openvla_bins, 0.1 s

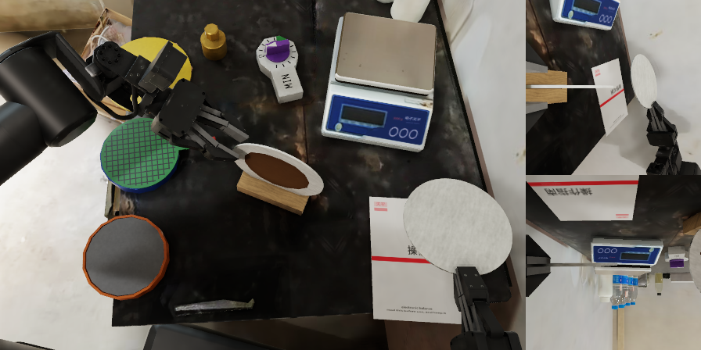R 286 146 589, 1 -86 51, 0 -51 -86, 3. L -46 -47 650, 82 48 32, -38 86 -33, 29. Camera 719, 0 -36 -93

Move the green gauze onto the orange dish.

126 107 133 128 128 128 0 115 123 131 128 127 127 76
